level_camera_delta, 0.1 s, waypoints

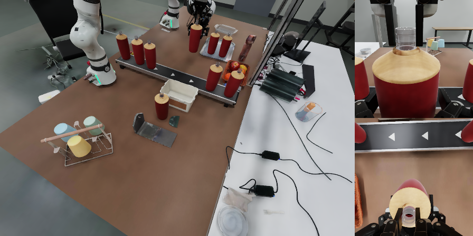R 156 403 1086, 0 100 0, -91 0 42, 23. L 151 496 1081, -41 26 -87, -90 -1 43, 88. Camera 772, 5 81 59, 100 -6 0

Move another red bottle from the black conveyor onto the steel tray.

R500501501500500500477 L502499501499499500500
